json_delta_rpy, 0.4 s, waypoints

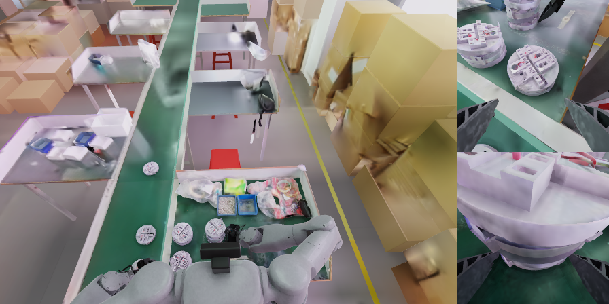R 300 5 16, 33 62 -71, 88 -47 0, 83. L 131 299 75, 36 -58 -73, -85 -52 -1, 83. Camera -113 -18 1223, 64 -2 -76, -4 -100 -1

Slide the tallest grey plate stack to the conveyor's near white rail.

{"right": {"position": {"x": 7.3, "y": 27.7, "z": 0.8}, "rotation": {"roll": 0.0, "pitch": 0.3, "yaw": -6.3}, "grip": 0.99}, "left": {"position": {"x": -0.8, "y": -1.0, "z": -0.6}, "rotation": {"roll": -0.1, "pitch": 0.2, "yaw": 0.0}}}
